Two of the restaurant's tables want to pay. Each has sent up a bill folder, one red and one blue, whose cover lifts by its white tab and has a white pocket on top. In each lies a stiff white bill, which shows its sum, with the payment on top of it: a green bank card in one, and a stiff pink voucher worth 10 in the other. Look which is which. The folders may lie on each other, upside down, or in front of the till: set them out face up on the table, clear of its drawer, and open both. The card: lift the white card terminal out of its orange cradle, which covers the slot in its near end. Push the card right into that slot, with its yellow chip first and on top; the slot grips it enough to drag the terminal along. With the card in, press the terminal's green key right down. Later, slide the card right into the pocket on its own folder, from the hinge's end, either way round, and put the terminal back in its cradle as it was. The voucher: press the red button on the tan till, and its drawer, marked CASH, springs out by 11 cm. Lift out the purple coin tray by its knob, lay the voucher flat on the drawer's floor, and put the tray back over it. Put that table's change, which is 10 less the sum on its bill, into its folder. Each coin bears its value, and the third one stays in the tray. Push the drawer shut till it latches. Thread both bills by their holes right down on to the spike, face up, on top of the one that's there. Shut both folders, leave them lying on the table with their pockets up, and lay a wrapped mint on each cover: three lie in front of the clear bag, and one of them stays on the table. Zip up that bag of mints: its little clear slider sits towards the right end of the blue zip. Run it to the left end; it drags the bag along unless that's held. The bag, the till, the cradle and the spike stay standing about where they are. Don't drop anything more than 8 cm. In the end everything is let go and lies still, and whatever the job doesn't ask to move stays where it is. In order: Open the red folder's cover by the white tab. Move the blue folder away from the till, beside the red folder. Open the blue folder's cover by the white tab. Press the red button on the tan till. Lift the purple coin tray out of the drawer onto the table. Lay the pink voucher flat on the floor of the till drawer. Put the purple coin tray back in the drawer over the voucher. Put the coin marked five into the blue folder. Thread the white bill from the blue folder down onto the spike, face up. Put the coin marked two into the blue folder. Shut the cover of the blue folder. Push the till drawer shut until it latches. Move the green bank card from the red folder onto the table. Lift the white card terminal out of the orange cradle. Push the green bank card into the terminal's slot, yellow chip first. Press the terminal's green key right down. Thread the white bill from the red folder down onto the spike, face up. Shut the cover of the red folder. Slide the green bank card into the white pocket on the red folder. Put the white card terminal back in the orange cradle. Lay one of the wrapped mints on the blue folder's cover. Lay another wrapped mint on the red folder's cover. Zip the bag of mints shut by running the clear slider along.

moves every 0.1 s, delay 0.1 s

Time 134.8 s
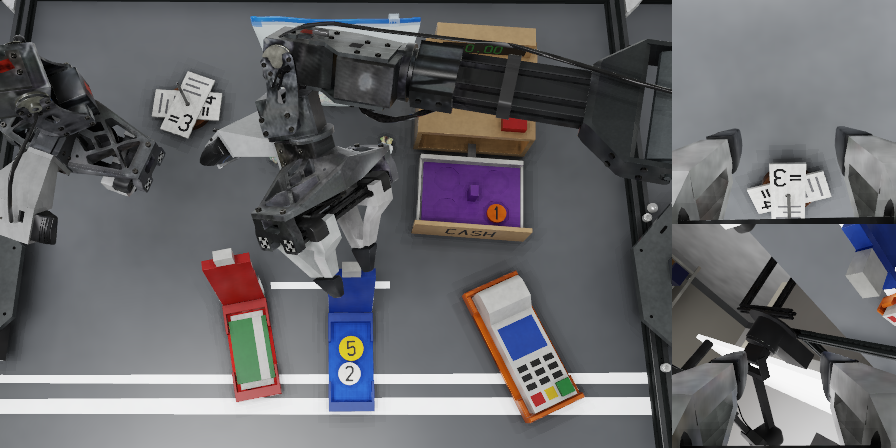C573 R504656284524562425562549561041 L437676316499600500406499534053

R501497519492515486500 L499503499
R500498519492515486500 L499503499
R500500519492515485500 L498503499
R501500518492515486500 L498503498
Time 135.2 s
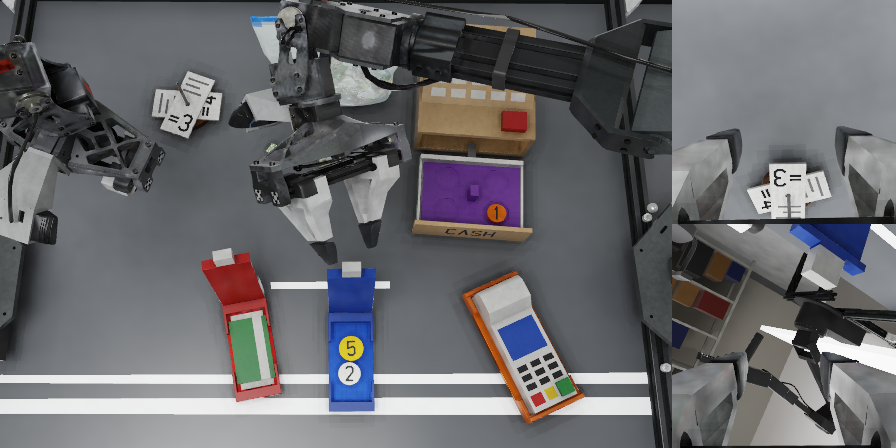C573 R504656291519551417581540543041 L437676316499600500406499534053

R501502516491515486500 L498503499
R500503516491515485500 L499503499
R499506514490514485500 L499503498
R499510512490513485500 L498503498
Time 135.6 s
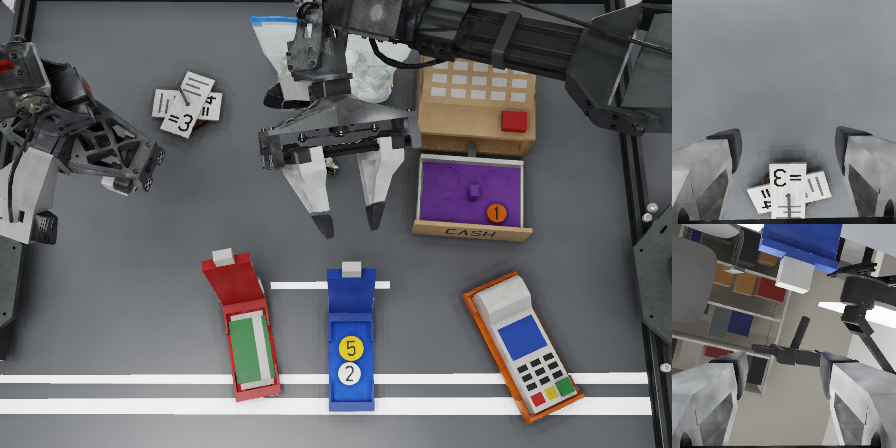C573 R504659297512540409594525524041 L437676316499600500406499534053

R500513509489512485500 L498503499
R500513506490511486500 L498503498
R500510504492508490500 L498503499
R500505497495505494500 L499503499
